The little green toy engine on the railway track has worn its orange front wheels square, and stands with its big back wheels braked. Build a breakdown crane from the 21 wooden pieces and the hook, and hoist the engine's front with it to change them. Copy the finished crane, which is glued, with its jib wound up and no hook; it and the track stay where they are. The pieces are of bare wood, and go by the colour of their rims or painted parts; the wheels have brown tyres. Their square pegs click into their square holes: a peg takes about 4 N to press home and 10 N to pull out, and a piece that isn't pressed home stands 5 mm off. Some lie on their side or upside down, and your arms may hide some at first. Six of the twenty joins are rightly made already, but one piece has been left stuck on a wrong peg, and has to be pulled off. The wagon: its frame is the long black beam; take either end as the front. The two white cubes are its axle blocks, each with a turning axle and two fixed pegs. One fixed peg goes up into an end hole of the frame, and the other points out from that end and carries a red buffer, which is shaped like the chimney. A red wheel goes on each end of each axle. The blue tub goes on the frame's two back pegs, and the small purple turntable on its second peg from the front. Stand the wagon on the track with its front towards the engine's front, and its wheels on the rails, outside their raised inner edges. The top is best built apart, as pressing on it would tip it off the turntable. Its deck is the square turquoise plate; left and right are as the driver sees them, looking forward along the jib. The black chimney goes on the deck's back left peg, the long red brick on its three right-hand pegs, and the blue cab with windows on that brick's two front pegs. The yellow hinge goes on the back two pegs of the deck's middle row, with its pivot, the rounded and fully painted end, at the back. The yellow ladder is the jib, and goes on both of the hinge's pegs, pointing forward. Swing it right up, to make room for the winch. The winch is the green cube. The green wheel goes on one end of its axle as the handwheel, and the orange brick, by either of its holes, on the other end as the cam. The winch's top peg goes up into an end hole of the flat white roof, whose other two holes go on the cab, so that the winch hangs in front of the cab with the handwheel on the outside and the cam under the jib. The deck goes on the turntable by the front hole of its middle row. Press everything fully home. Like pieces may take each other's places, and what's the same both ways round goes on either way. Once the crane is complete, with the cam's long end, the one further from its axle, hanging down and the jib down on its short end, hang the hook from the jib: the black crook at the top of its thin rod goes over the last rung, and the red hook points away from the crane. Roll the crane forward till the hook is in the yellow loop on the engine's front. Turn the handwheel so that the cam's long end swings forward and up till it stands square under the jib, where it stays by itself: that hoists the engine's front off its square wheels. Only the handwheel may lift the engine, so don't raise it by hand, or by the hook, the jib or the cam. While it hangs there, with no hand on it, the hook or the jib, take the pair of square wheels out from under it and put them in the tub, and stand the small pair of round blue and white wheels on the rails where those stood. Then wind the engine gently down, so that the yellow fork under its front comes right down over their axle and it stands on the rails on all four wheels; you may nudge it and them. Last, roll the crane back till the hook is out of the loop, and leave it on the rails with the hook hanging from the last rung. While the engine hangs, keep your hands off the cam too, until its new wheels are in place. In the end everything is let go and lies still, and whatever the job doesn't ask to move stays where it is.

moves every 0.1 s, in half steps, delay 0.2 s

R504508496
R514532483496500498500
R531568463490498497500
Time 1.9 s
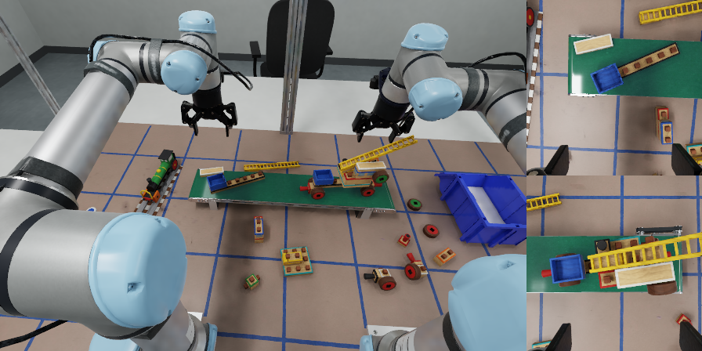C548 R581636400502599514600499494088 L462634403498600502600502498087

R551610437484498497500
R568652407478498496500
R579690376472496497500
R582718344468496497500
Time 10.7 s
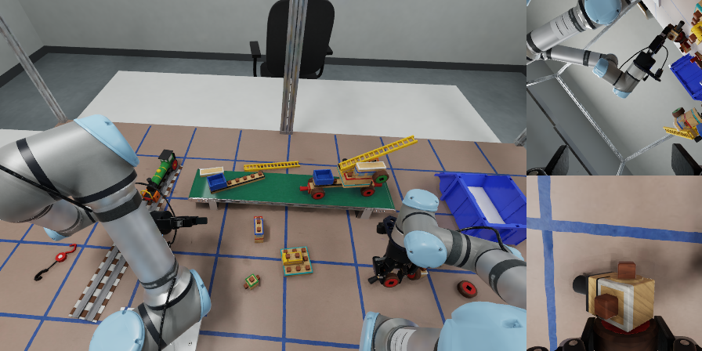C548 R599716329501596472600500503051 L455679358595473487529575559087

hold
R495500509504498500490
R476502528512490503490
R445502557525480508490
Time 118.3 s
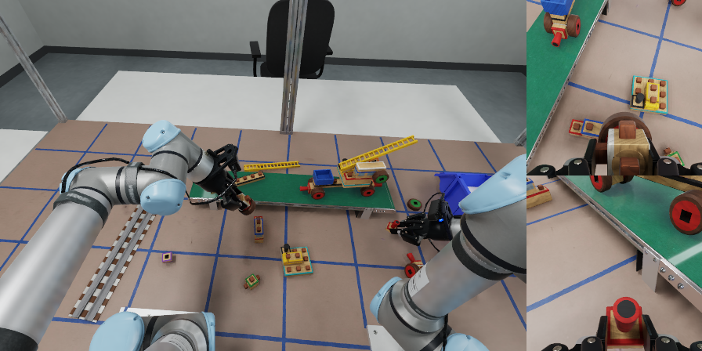C548 R611708374431561538554509584031 L486662365551585509524495403043

R295354498492454545490
R304354490490458543490
R320360482489464539490
R341374476489468533490
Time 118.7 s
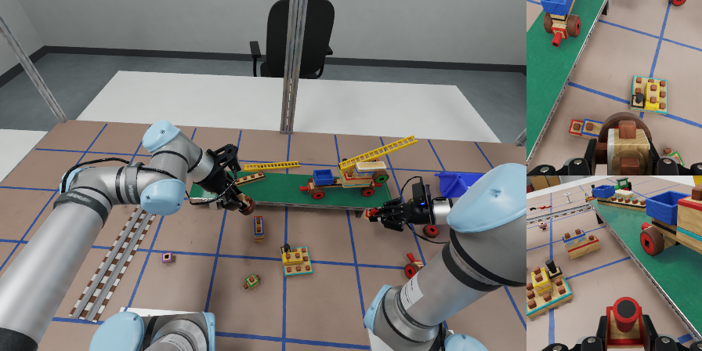C548 R587692376414547522534519592031 L486662365551585509524495403043

R369394476490474527490
R404420479492482519490
R436448486495488512490
R461468491497492506490
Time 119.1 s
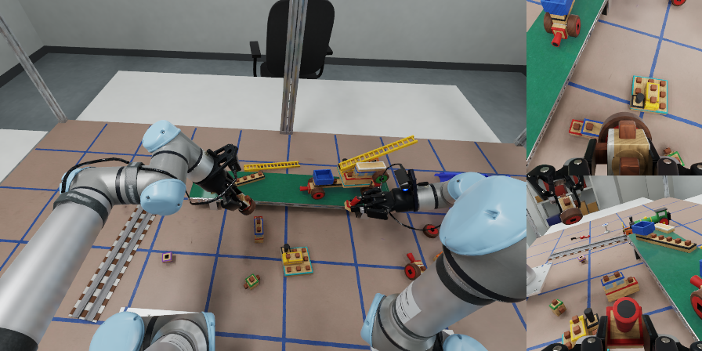C548 R568677374406534508518526595031 L486662365551585509524495403043

R479482494
R488490497
R494496497
R496498498
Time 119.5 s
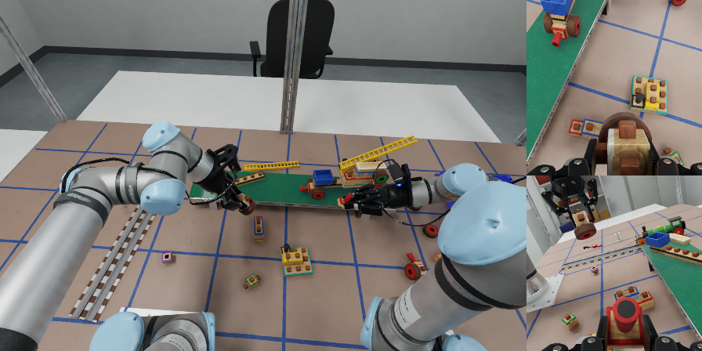C548 R562673373405531504513529595031 L486662365551585509524495403043

R496498498
hold
hold
L511500505500500496490
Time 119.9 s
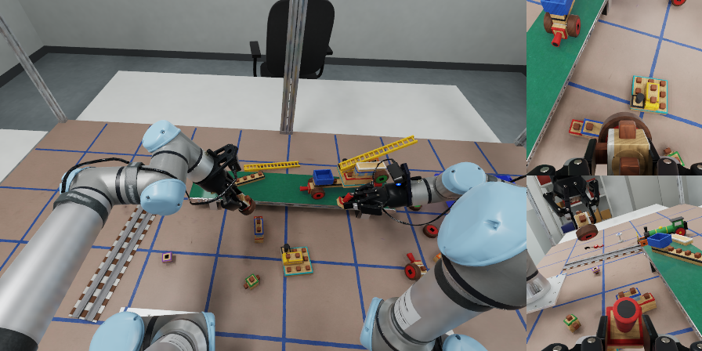C548 R561672373405531503512529595031 L486662365551585509524495403043

L536504519499504490490
L578510539498508478490
L626518559495514466490
L673528571490520457490
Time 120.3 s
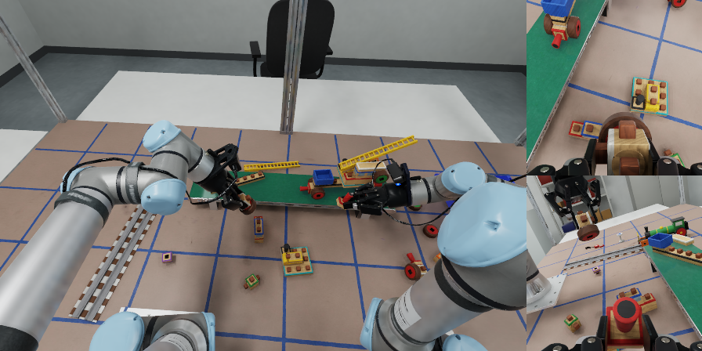C548 R561672373405531503512529595031 L487663366553585508524495403043

L715542569485524447490
L744556556481528442490
L696548536484522453490
L700558516482524453490
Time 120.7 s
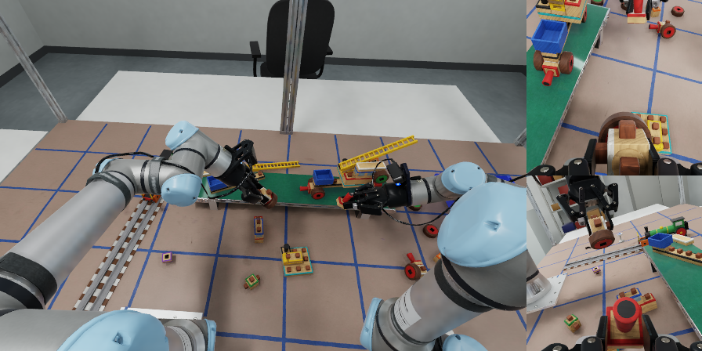C548 R561672373405531503512529595031 L505666374566575501515488402043

L694566496480524456490
L693572479478526456490
L676570468476524460490
L638558467481520470490
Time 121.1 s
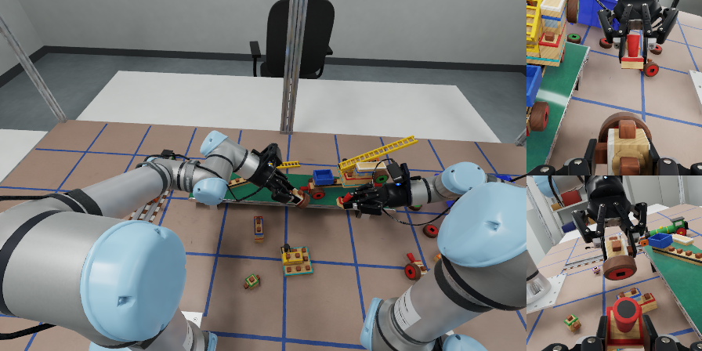C548 R561672373405531503512529595031 L530673377579560489502479402043

L592540474486514479490
L553524483493508489490
L527512490495504494490
L514506495
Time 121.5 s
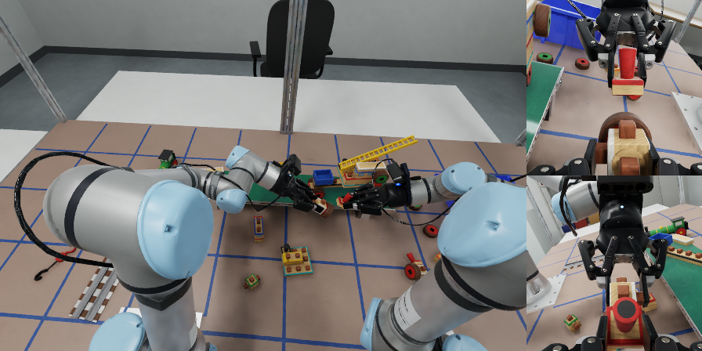C548 R561672373405531503512529595031 L548680374585547477490472405043

L508502497
L504500500
hold
hold
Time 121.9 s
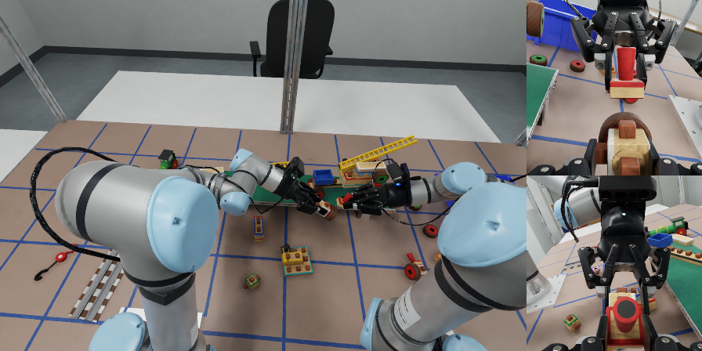C548 R561672373405531503512529595031 L550681373586545476489470405043

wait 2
L508502497
L518504496
L524506496
L528506495
L524506496
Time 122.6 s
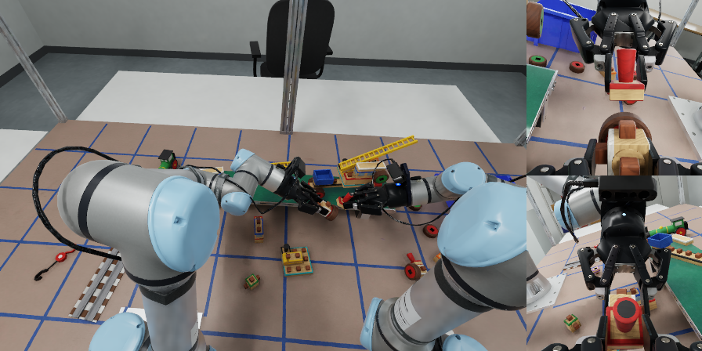C548 R561672373405531503512529595031 L551681372586545475488470405043

L524506496502498500490
L522506496
L522506496
L520506496
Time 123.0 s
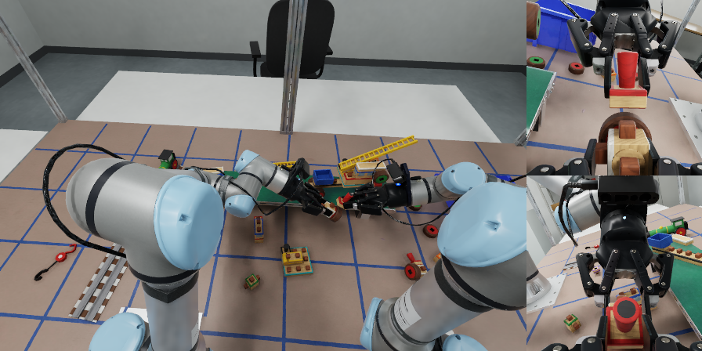C548 R561672373405531503512529595031 L554682372586545476489470405043

L518506496
L518506496500498502490
L516506497
L514504497
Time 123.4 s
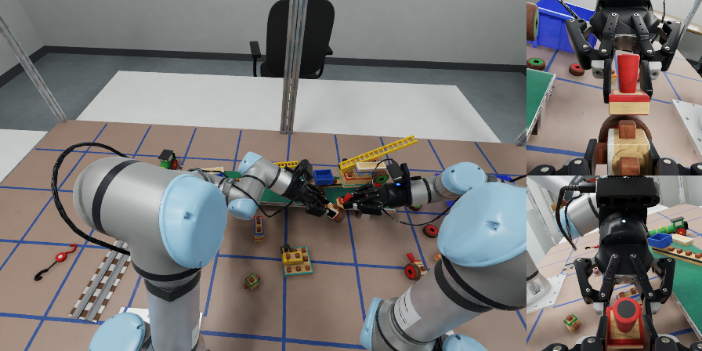C548 R561672373405531503512529595031 L557682372586545476489471405043

L512500499
L510496501
L508494501
L506494501
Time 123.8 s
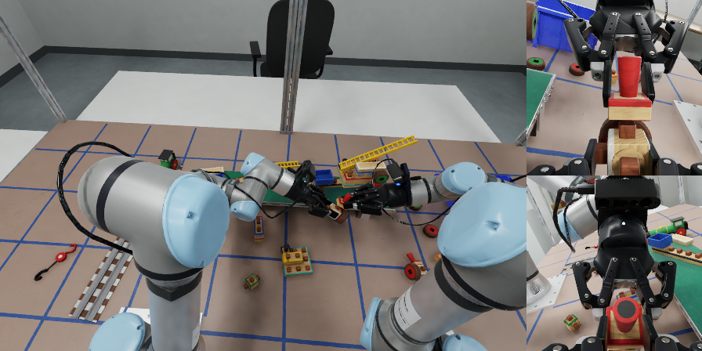C548 R561672373405531503512529595031 L558683371586545477490471405043

L504494502
L502496502
L502496502
hold
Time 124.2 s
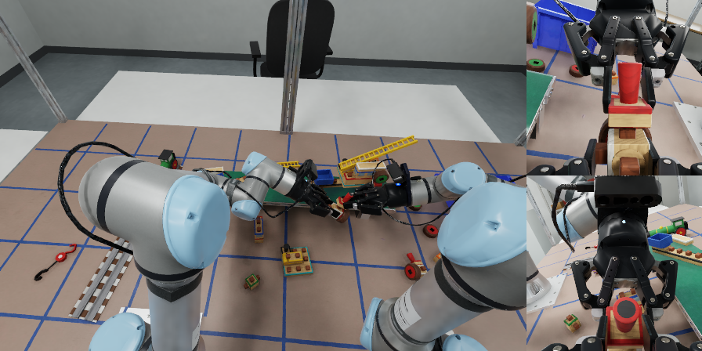C548 R561672373405531503512529595031 L559682371586545477490471405043

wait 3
L500498502
L502498502
L502498500
L502496500
L500496498
L500494498
L498494500
L500494500
L502494502
L502494502
L502494502
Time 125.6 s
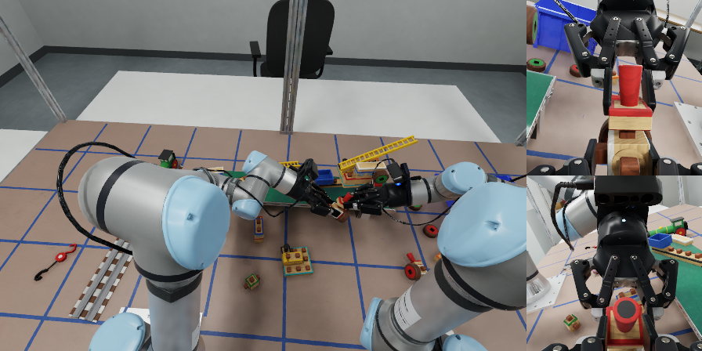C548 R561672373405531503512529595031 L560681371586546477490470405043

L502494502
L502494500
L502496500
L502496500
L502496500
L502496500
L502496500
L502496500
L502496500
L502496500
L502496500
L500498500
L498504498
L496506498
L496506498
L496506498
L498506498
L498506500
L498506500
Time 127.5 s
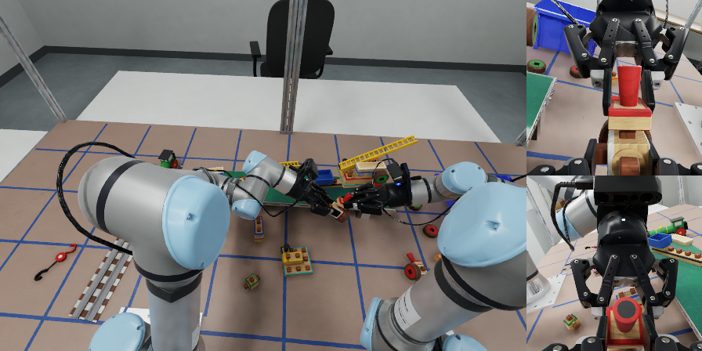C548 R561672373405531503512529595031 L560681372586546477490471405043

L498504500
hold
hold
hold
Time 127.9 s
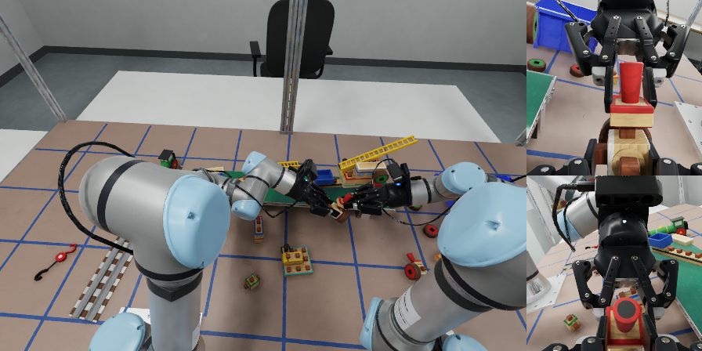C548 R561672373405531503512529595031 L559682372586546477490471405043

hold
L500500498499498494490
L500500498499496488490
L500498498499496488490
L502496500499496492490
L502494500
L502494500
